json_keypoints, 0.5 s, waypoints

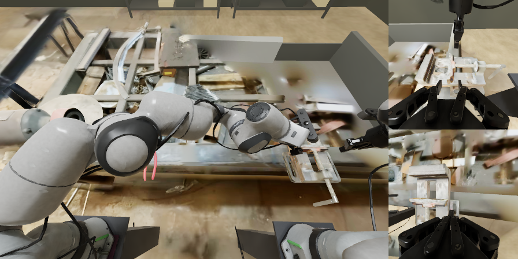R 347 -618 104, 8 14 -99, 4 -99 -14, 1. L 364 -428 108, 3 -73 -68, -100 -2 -1, 49. Camera 66 2 715, 51 2 -86, 2 -100 -1
{"right": {"points": [337.9, -635.1, 222.8, 347.0, -607.9, 105.8, 347.9, -628.6, 102.9]}, "left": {"points": [360.4, -340.2, 189.5, 329.1, -428.6, 107.1, 398.0, -426.9, 107.9]}}

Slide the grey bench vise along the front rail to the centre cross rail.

{"right": {"points": [336.3, -634.6, 207.1, 345.4, -607.6, 90.1, 346.2, -628.2, 87.2]}, "left": {"points": [363.8, -350.4, 174.3, 332.1, -439.2, 92.5, 401.0, -437.4, 92.9]}}
